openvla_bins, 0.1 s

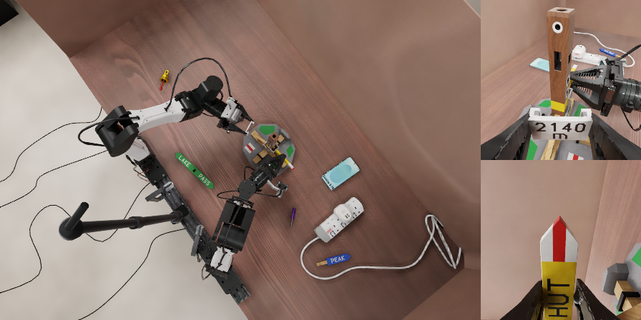R 151 -6 1292, 74 -66 10, 0 16 99, 22. L 24 -115 1222, 84 50 19, -48 87 -13, 45. Camera 1406, 0 -15 -99

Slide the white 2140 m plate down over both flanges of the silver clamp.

127 127 128 128 128 128 28 128 128 128 128 128 128 92
